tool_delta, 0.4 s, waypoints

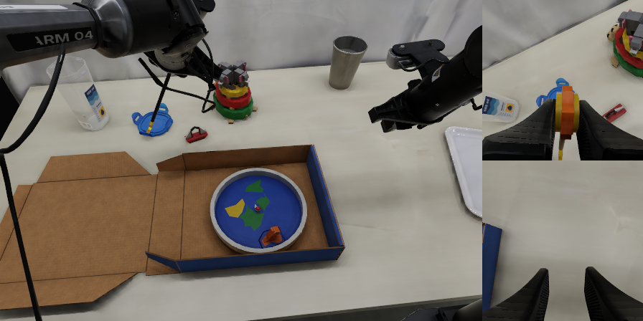R 271 383 392, -8 91 40, 98 0 21, 28. L -128 314 484, -23 69 68, 89 44 -14, 16. Camera 548, -1 78 63, 100 2 0

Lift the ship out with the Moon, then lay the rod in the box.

R500500500500500500501 L463522480489497557497
